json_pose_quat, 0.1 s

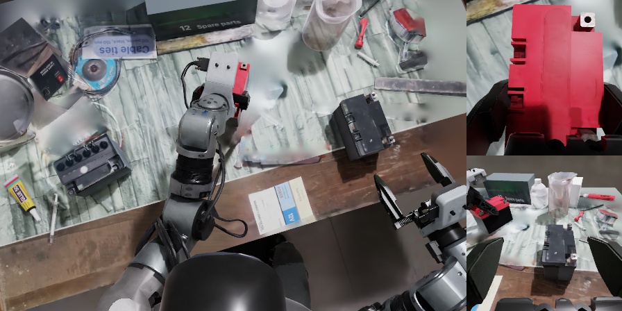R 244 -263 192, 86 44 -25, 44 -90 -7, 82. L 402 31 69, 54 -14 -83, -18 -98 5, 69. Camera 141 8 861, 17 0 -99, 4 -100 0
{"right": {"position": [0.244, -0.263, 0.192], "rotation": [0.164, -0.776, -0.156, -0.588], "gripper": 0.082}, "left": {"position": [0.402, 0.031, 0.069], "rotation": [0.050, 0.953, -0.078, 0.287], "gripper": 0.069}}

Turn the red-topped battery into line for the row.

{"right": {"position": [0.244, -0.262, 0.192]}, "left": {"position": [0.410, 0.029, 0.080], "rotation": [0.034, 0.945, -0.091, 0.311], "gripper": 0.029}}
